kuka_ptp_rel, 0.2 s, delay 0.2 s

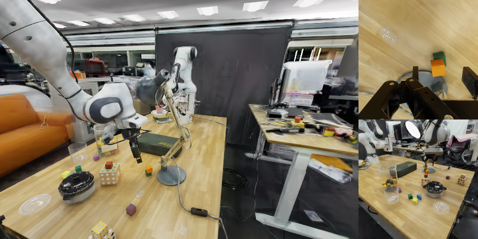R joints 16 31 -18 -120 7 159 34, 618 -39 126, 14 -11 -98, 65 76 1, 62. Camera 200 -494 515, 82 47 -32, 50 -86 2

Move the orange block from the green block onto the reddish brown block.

PTP_REL {A1 -0.73, A2 0.90, A3 0.69, A4 -0.02, A5 0.06, A6 1.77, A7 -0.99}
GRIP(62.6)
